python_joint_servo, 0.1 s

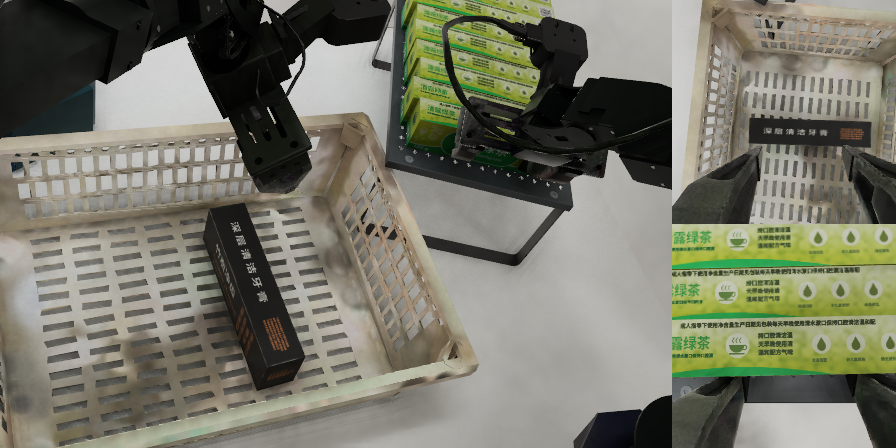R joints 22 -5 43 -37 33 67, 347 -217 157, 48 -14 -86, -27 -96 0, 69. L joints -31 -8 28 -22 53 56, 278 57 239, 10 -42 -90, -97 -24 0, 57. Camera -118 201 713, 54 -31 -78, -18 -95 26
right.servo_j([0.384, -0.083, 0.758, -0.645, 0.576, 1.162])
right.gripper.move(0.069)
left.servo_j([-0.537, -0.145, 0.496, -0.389, 0.931, 0.971])
left.gripper.move(0.057)

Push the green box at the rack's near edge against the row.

right.servo_j([0.393, -0.118, 0.777, -0.643, 0.590, 1.164])
left.servo_j([-0.537, -0.143, 0.497, -0.389, 0.931, 0.969])
